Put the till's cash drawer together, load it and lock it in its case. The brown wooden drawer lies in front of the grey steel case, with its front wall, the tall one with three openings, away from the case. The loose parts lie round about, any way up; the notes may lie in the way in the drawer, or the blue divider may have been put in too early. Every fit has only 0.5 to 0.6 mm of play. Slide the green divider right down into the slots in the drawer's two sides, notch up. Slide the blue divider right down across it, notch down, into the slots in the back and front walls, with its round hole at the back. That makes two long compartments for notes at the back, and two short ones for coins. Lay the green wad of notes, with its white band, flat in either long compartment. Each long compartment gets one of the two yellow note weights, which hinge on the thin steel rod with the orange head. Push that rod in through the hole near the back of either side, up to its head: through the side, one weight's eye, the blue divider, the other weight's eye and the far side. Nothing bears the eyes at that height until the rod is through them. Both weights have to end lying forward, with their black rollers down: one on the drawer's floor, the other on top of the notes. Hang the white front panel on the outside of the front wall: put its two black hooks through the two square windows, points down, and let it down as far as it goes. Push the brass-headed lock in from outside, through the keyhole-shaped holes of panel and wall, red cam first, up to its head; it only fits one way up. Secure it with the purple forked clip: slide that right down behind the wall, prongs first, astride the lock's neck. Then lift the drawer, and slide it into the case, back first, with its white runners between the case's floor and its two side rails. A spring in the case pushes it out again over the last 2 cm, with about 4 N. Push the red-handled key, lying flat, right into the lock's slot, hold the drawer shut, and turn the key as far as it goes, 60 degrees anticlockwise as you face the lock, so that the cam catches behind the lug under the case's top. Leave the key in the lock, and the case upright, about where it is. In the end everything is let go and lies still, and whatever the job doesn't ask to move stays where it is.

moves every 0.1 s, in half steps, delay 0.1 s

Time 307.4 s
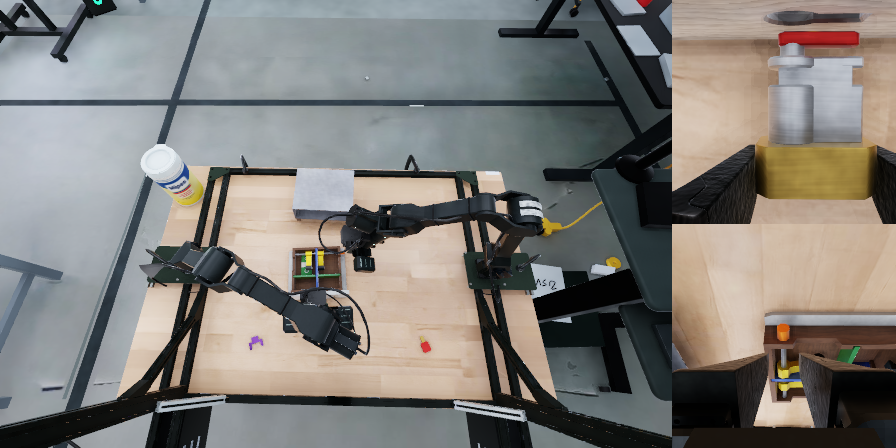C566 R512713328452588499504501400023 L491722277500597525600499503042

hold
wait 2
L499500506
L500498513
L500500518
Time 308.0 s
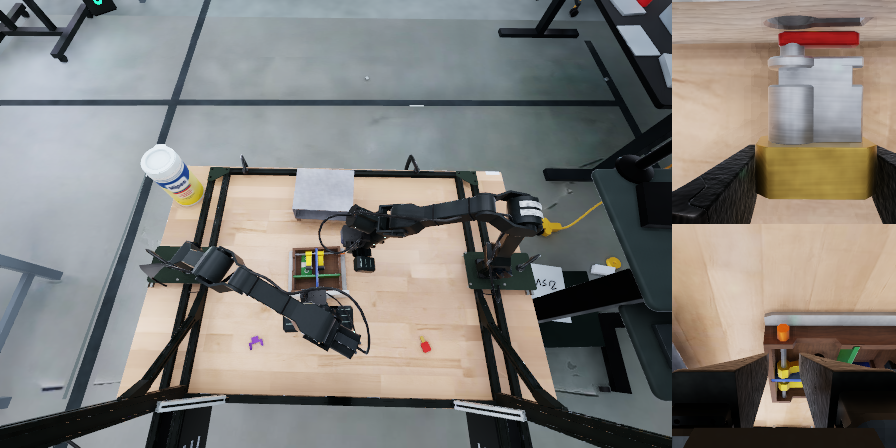C566 R512713328452588499504501400023 L491722278500597525600500503042

L499500520
L498500521
L497498523
L499500515
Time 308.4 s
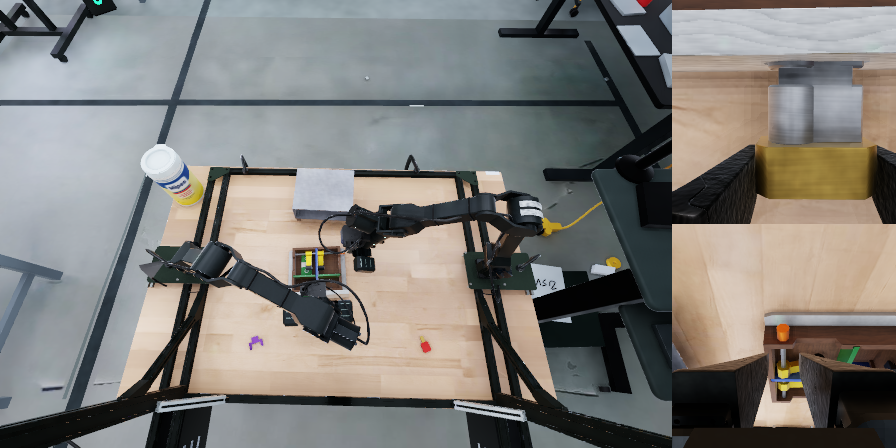C566 R512713328452588499504501400023 L491722281500597525600499503042

L499502515
L500500513
L499500515
L499500511
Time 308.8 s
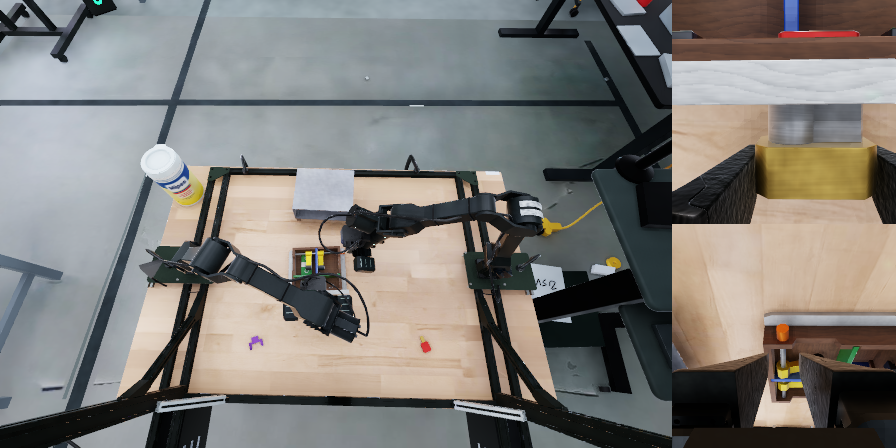C566 R512713328452588499504501400023 L490722284500597525600499503042

L498502508
L500500509
L499500511
L499500511
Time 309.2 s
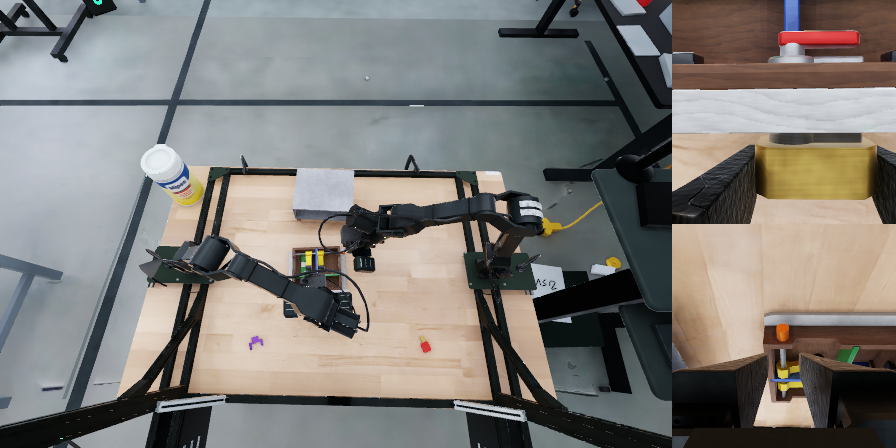C566 R512713328452588499504501400023 L490722286500597525600499503042

L500498509
L499500506
hold
hold
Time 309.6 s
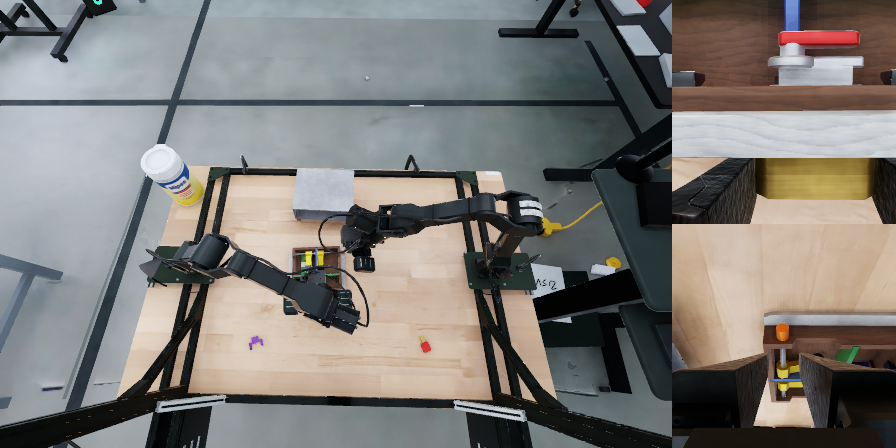C566 R512713328452588499504501400023 L490722288500597525600499503042

hold
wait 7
L500500500500498500514
L501500498500498500510
L503500499500500500509
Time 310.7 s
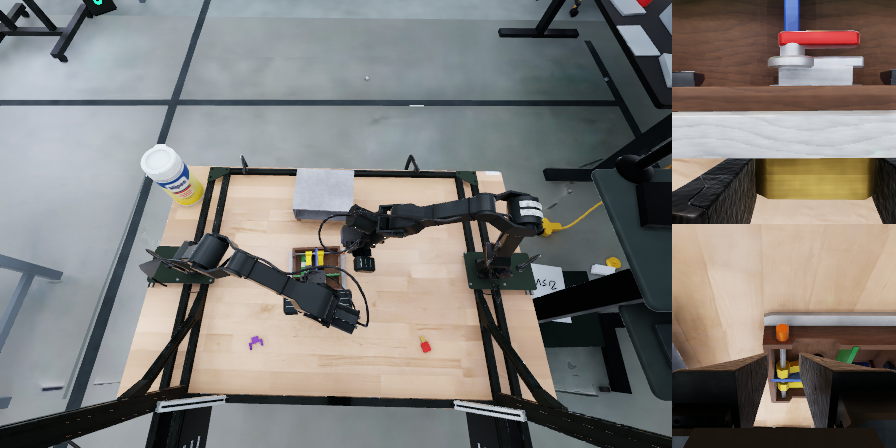C566 R512713328453588499504501400023 L490722288500597525600499503046

hold
hold
hold
L500476496
L500450491
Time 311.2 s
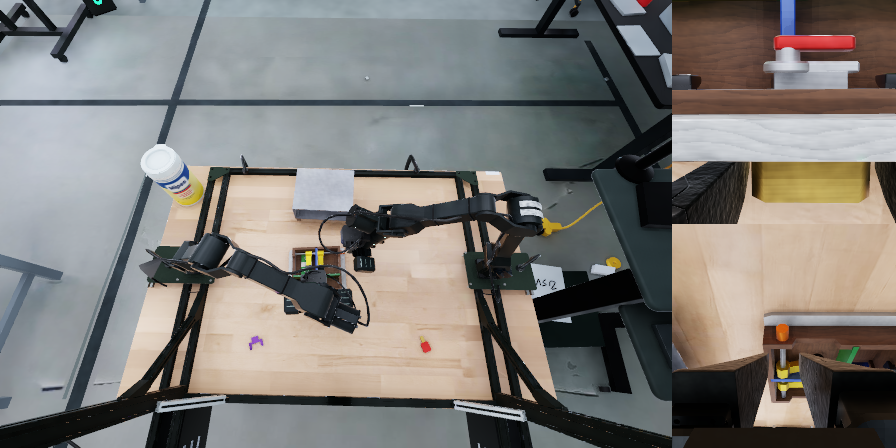C566 R512713328453588499504501400023 L491722288500597525600499503051

L482438482490496497500
L463440475483492494500
L445462470478490491491
L437480469474488489491
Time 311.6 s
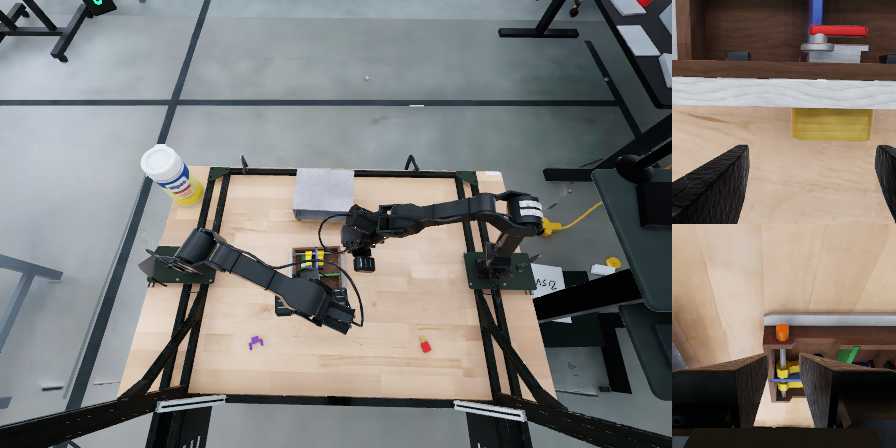C566 R512713328452588499504501400023 L486710284502598518600497506050

L447492476478490491494
L447492476478490491500
L439494474473490491500
L449494477478492491500
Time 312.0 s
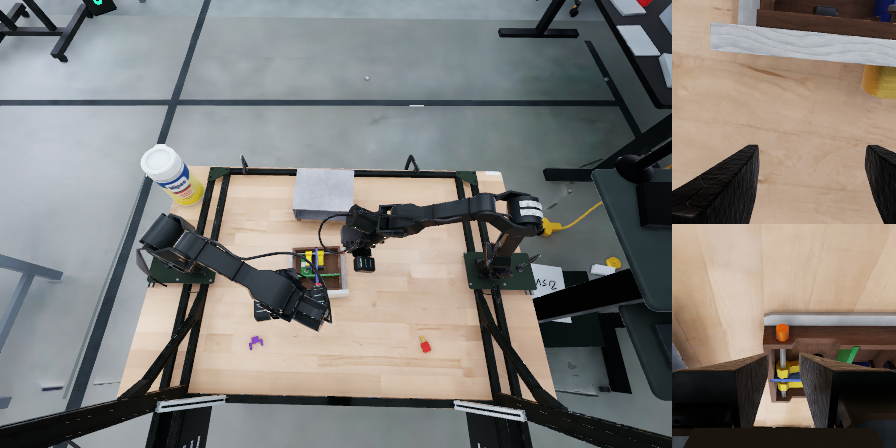C566 R512713328452588499504501400023 L474708279508600502599492515043

L450506475476492495500
L442516473474490494500
L444518474475492496500
L449524477477494497500
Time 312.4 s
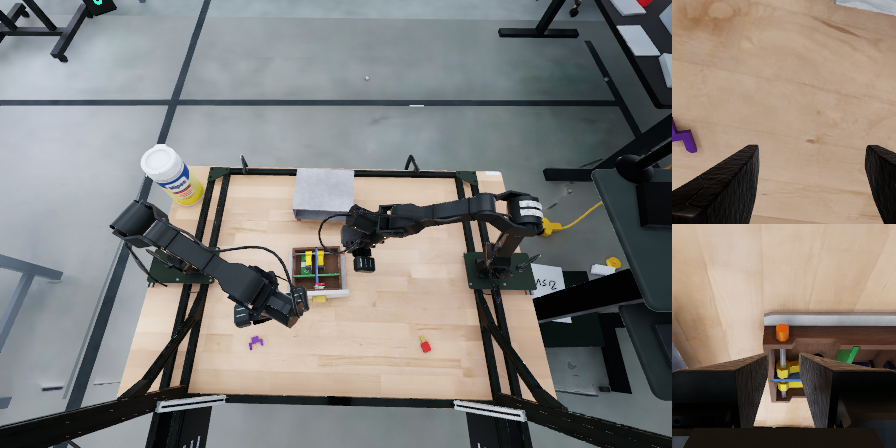C566 R512713328452588499504501400023 L463709273513598485597491523043

L450532475475494496500
L445542472474494498500
L466526483484496501500
L471522486487498500500
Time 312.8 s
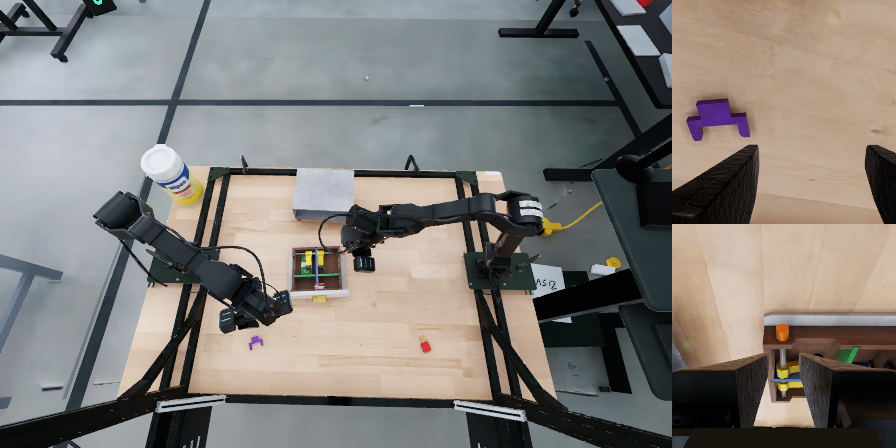C566 R512713328452588499504501400023 L453715269515594471596493529043

L468524484483498498500
L465528485485498499500
L473520487487496500500
L480514490491498500500
